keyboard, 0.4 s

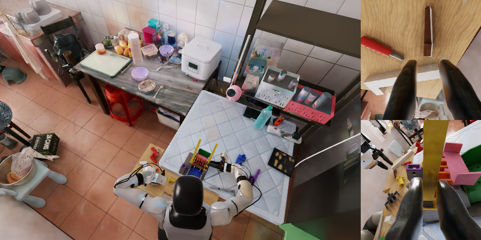R 194 1083 436, -92 22 32, 39 54 75, 14. L -158 1143 349, -9 100 1, -25 -1 -97, 25. Camera 1199, 1 82 57, 100 -2 0

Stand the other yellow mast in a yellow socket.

R> a3 f10 s6 x5
